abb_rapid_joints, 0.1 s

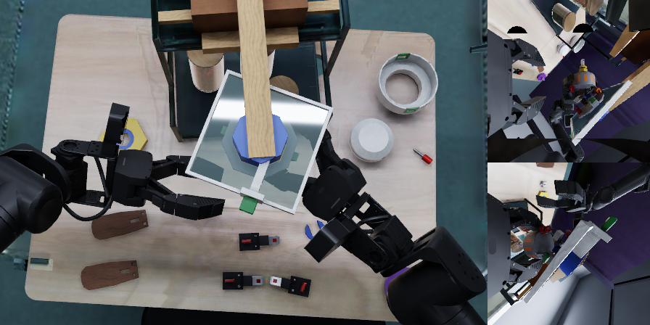R joints 11 -29 30 -119 23 -3 12, 410 36 308, 66 74 -9, 60 -46 65, 72. L joints -19 63 -49 -99 72 22 -56, 315 94 237, -6 -98 -19, -69 -9 72, 83. Camera 167 53 1206, 20 1 -98, 6 -100 0
T_ROB_R: MoveAbsJ [10.7,-29.5,29.6,-119.2,23.3,-2.9,12.3], vmax, fine, tool0;
T_ROB_R: g_MoveTo 72.1;
T_ROB_L: MoveAbsJ [-19.3,62.7,-48.9,-99.3,71.9,21.7,-56.0], vmax, fine, tool0;
T_ROB_L: g_MoveTo 83.5;

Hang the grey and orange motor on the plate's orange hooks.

T_ROB_R: MoveAbsJ [10.4,-29.5,29.8,-118.1,23.8,-3.7,11.8], vmax, fine, tool0;
T_ROB_R: g_MoveTo 58.2;
T_ROB_L: g_MoveTo 83.1;
